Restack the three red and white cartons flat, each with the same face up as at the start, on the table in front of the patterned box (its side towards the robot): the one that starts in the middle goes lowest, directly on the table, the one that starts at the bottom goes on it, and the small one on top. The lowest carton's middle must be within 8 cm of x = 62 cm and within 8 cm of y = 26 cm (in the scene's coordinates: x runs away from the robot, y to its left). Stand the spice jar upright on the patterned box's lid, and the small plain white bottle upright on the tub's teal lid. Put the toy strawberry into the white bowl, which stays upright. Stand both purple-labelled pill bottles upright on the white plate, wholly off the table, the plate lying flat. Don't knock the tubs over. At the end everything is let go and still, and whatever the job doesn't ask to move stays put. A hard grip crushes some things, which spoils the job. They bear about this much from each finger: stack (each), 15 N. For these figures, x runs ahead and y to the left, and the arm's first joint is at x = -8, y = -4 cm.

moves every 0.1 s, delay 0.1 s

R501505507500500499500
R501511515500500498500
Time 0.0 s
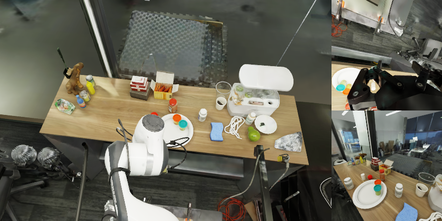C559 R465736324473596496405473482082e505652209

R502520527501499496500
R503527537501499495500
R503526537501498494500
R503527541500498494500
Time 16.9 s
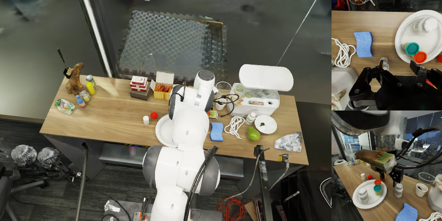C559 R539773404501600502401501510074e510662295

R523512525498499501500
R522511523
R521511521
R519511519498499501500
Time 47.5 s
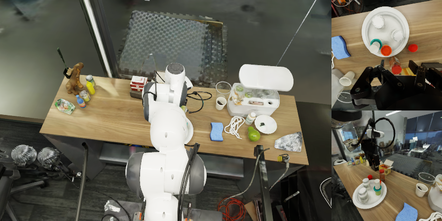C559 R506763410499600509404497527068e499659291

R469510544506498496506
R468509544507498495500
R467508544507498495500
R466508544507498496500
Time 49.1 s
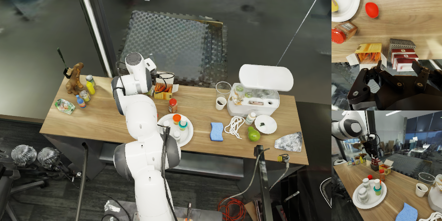C559 R465763449503594533401498515082e484682312

R484507527504500496500
R484507523503500496500
R486508520503500497500
R490508515502500497500
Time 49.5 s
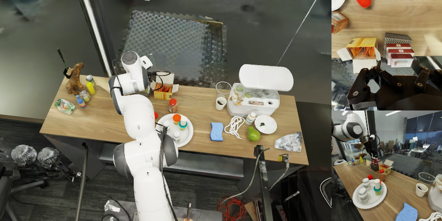C559 R459763456503593538401497514082e482689315

R493508513501501497500
R494507511501501496500
R493507511501501496500
R492508510501501496500
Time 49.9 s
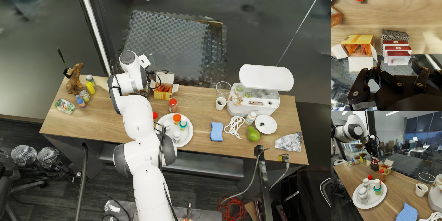C559 R457764459502592539401497513082e481693317

R492508510500501496500
R495508508500501496500
R498508506500501496500
R500508505500501497500
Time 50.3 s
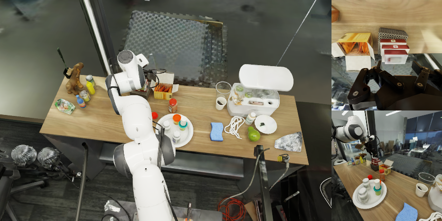C559 R455764461503592540401497512082e480696318

R500508503500501497500
R501507502500501497500
R501507502499501497500
R500507501499501497500
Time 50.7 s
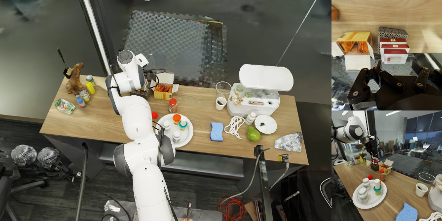C559 R455764461503591540401498512082e480697318

R499505502
R499502502
hold
hold
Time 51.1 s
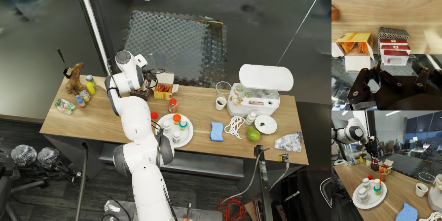C559 R454766462506592540401500513082e479700319

R501498499
R501499499
hold
hold
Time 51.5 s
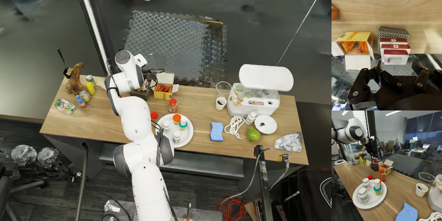C559 R454766462506591540401501513082e479700319

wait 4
R501506504
R502511509
R501516509
R500519510
R498518508
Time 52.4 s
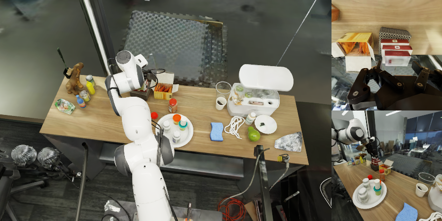C559 R455768463507592539401501514082e479703320

R497514507
R497508507
R497505507502499502500
R497502506503499502485
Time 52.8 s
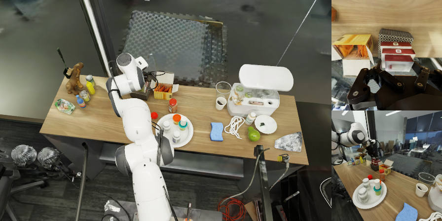C559 R455772463507592538401502514082e479706321

R497501506503499502485
R497500506503499502487
R497501506502499502500
R497501506502499502500
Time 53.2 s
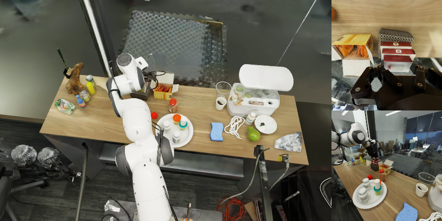C559 R456773463507592538401502514067e479706321

R497501506502499502500
R497501506502499502500
R496501505
R496501503
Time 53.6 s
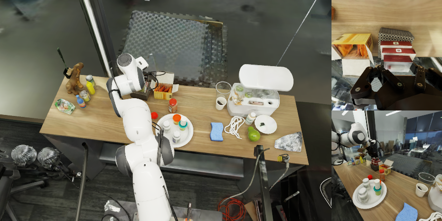C559 R456773464507592539401502514067e479707321

R497501502
R498500501
R497491497
R496483494
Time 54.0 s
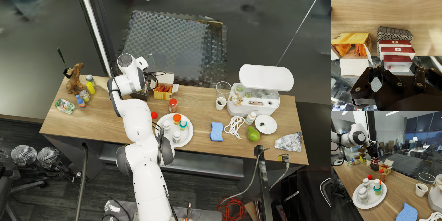C559 R455773465506592540401500514067e480708322

R496476491
R497471487
R498475487
R500484485
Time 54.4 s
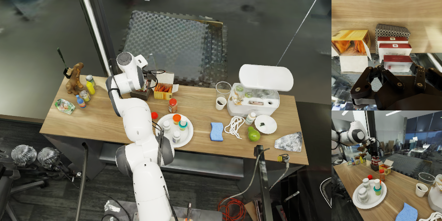C559 R454768466504591542401498513067e479706321

R501492485497500498500
R502498485496500498500
R502499485497500498500
R503498486497500498500
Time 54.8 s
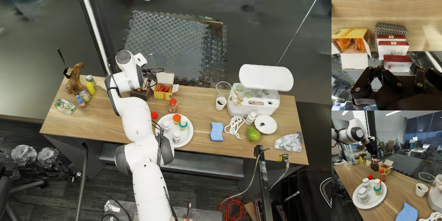C559 R453765465504590543401498513067e479704321

R504498487497500498500
R505501488497500498500
R507507490497500498500
R507514491497500498500
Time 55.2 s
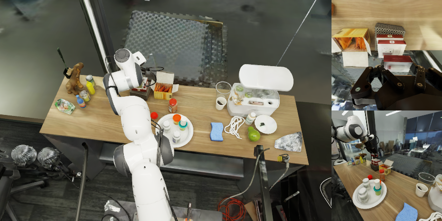C559 R452761464503590543401498512067e479701319

R506516494497501498500
R503513498
R500506501
R499501503
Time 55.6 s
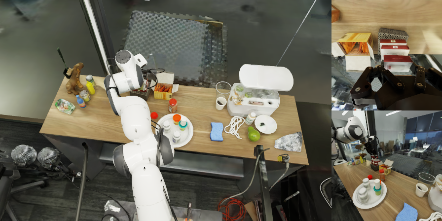C559 R454765461505592539401500513067e479698319

R498499504
R499499504
R499499504
R500499504
R500499504
R500500504
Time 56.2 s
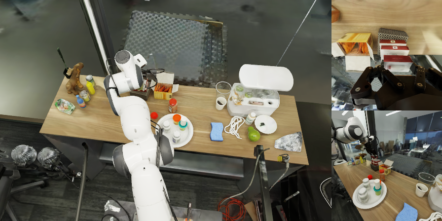C559 R454765461505592539401500513067e479698319

R500501503
R500502502
R500502501
hold
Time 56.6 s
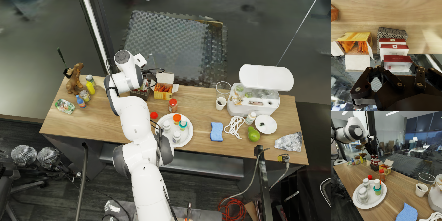C559 R454765462506591540401500513067e479699319

hold
hold
hold
hold
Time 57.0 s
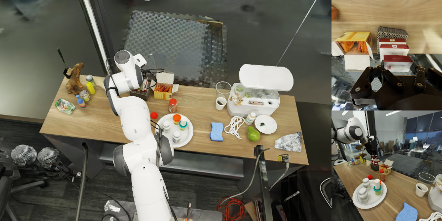C559 R454765462506591540401500513067e479699319

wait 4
R500503490
R498505482
R497510468
R494511456
R494509454
R495508446500499500500
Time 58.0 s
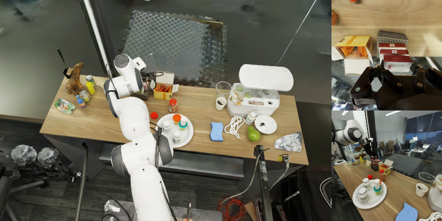C559 R452769458506591540401501513067e478694317

R497508441
R498510438
R498511435
R498511433
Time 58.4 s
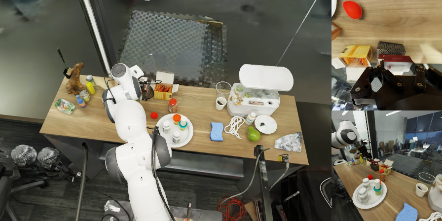C559 R451772449506591540401501513067e477684311

R498511434500499502500
R497510433
R497510433
R498509434
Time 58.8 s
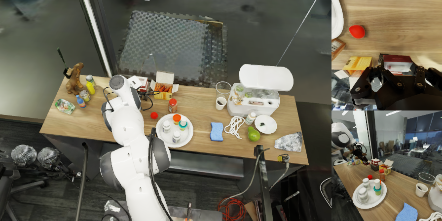C559 R449777433506592539401501513067e476674303

R497510434
R497510434501498502500
R497510436
R497515439
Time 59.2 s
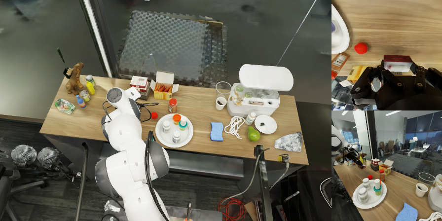C559 R448781421507592539401502512067e475669298

R497519442
R497521446
R498515458
R499515468
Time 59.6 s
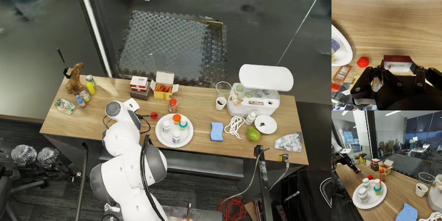C559 R447789407507592539401502511067e473665293

R500514477
R500515482
R500516485
R499516487
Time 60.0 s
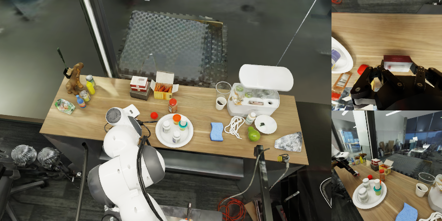C559 R447793402506592539401502511067e472665292

R498512489
R498511491
R498510492
R498510493
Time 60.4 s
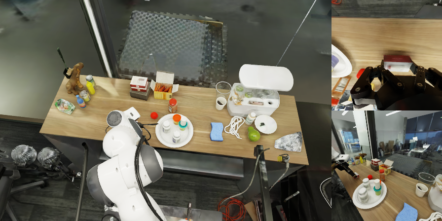C559 R447797401506592539401502511067e471666293

R498511493
R498510493
R498507494
R498504494
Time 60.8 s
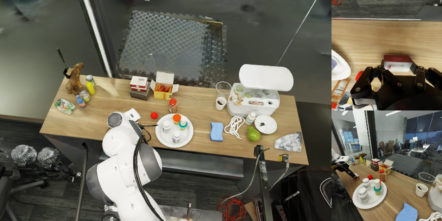C559 R447800400506592539401502511067e470668294

R498502495
R498501495
R498501495
R499501494
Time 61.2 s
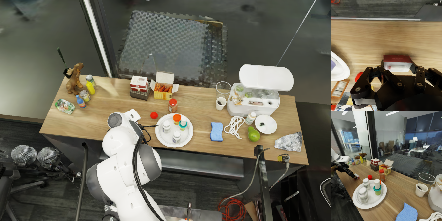C559 R447800400505592539401501511067e469668294

R500501494
R500500496
R501499497
R501499498
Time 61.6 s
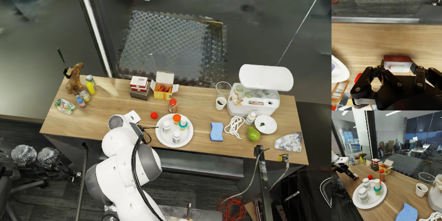C559 R447801399504591540401500511067e469668294

R501498498
R501499498
R501499498
R501498499
R500498499
R500498499
R500498499
R500498500
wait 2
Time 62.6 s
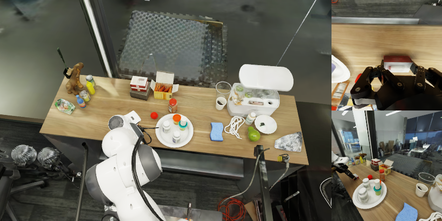C559 R447801399504591540401500511067e469668294

hold
hold
hold
R500501500500500499515
R500501500500500499515
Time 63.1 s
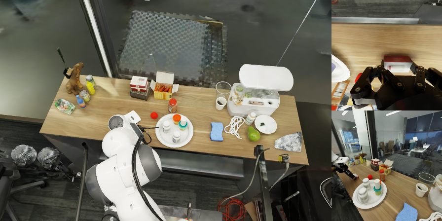C559 R447801399504591540401499511067e469668293

R500501500500500499513
R500501500500500499505
hold
hold
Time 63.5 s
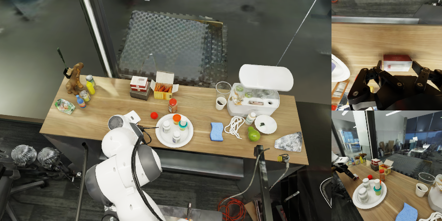C559 R447800399504591541401500510082e469668293

hold
hold
hold
hold
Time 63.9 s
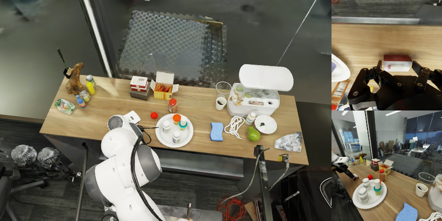C559 R447800399505591540401500511082e469667293

hold
R500491502
R500481503
R501466514500496500500
R502451524500493501500
R504451536500489501500
R506457543501487501500
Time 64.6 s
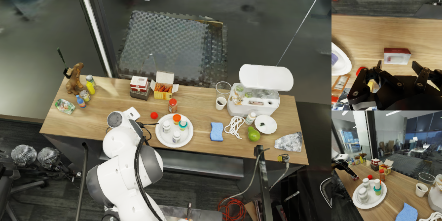C559 R447795401505591541400501509082e471666292

R506467547501486501500
R501481535500489501500
R498487536500488502500
R496489540500487502500
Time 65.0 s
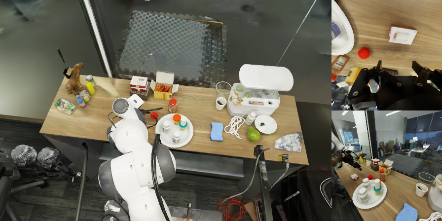C559 R450783413500591542400501497082e480664294

R497488548500485502500
R498492542500489502500
R499491545500488502485
R498490547501487502485
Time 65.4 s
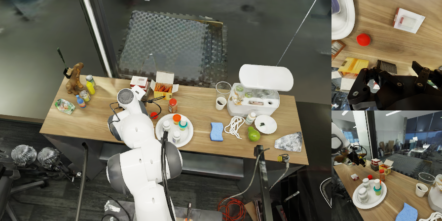C559 R451779422495591542401502486081e485666299

R497488553501485503487
R497490544501489503500
R498490547501489503500
R498489549501487503500
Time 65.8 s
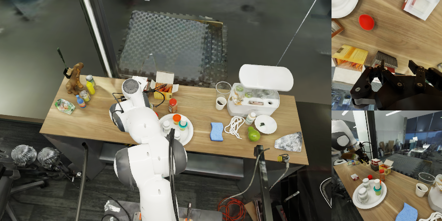C559 R452775432491591541403502475067e489671304

R497487554501485504500
R497489545501489504500
R499489548501489504500
R498488550501487504500
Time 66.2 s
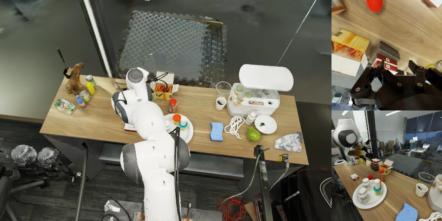C559 R453771441488591540406503465067e491676309

R497486553501486505500
R497488547502488505500
R499494545502489505500
R499500542502490505500
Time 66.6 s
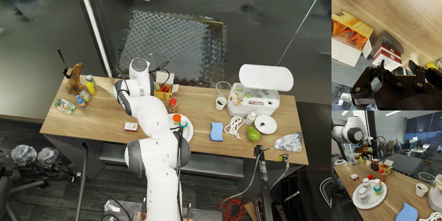C559 R454767452484591538411503455067e493685315

R497502539502491506500
R497502537503492506500
R498501533503493506500
R498503526503495506500
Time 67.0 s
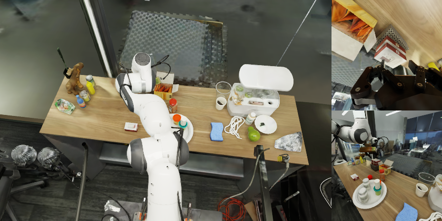C559 R454768460481591537414503448067e492695320

R498505520502496505500
R497506515502497505500
R496507512502497505500
R496506511502497505500
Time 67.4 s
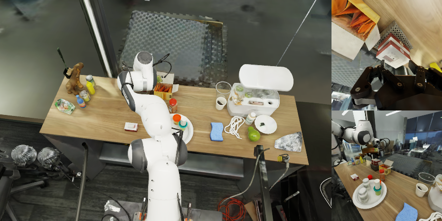C559 R454770463480591536415502447067e492702322

R496504509502498505500
R497501509502498505500
R497499508502498505500
R497497508502498505500
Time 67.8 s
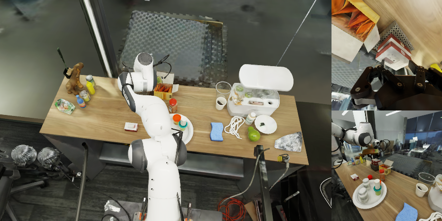C559 R454773464479591536416502446067e492705323

R497496508502498504500
R497497508502498504500
R498498507502498504500
R499500505501499503500
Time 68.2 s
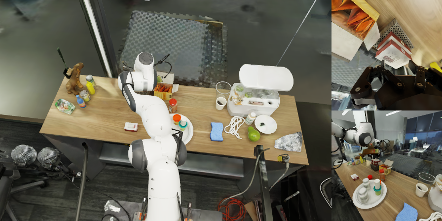C559 R454772465477590537416501446067e491706323

R500500503
hold
hold
hold
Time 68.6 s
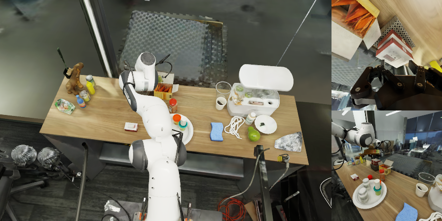C559 R453772466475589537417500445067e491708324

R500499498
hold
R501500498
R501500498
R501500498
R501500498
R501506498501500500500
R501511498
R501514498
R500513500
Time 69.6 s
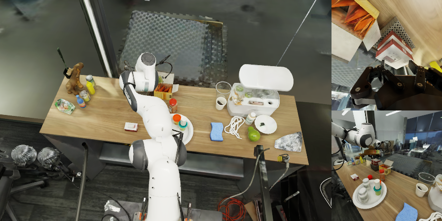C559 R454774465475590537417499445067e492708324

R499509502503500501500
R499508502503500501500
R500507499503508500500
R500507497502516500500
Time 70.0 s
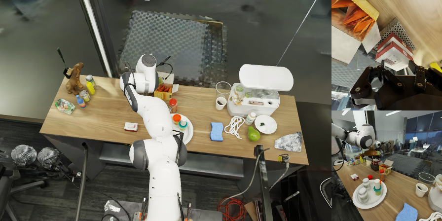C559 R454775466474589537416499445067e492708324

R501507493502523499500
R503507489501527498500
R503507486500529498500
R505507484499530498500
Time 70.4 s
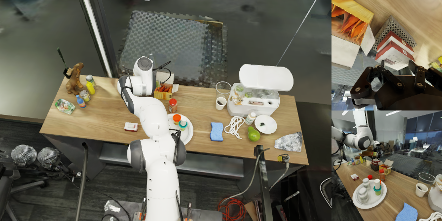C559 R453775466480588543408498462067e490704323

R506507485499530497500
R507507488499530497500
R507508490500522497500
R507508492500514498500
